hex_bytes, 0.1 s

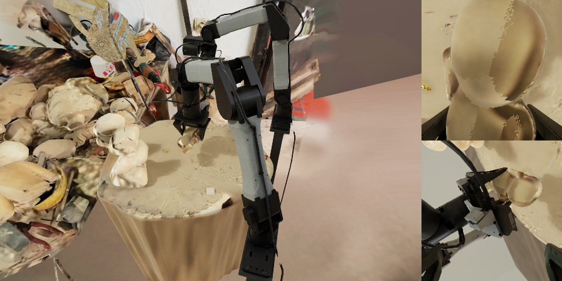R -30 460 917, -15 46 -88, 45 82 35, 92. L -58 576 773, 0 100 6, 96 2 -29, 65. Camera 662, 0 61 79, 100 -1 0

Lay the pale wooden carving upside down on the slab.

8008008008018038081008027FB82F7EA7F780CC0B
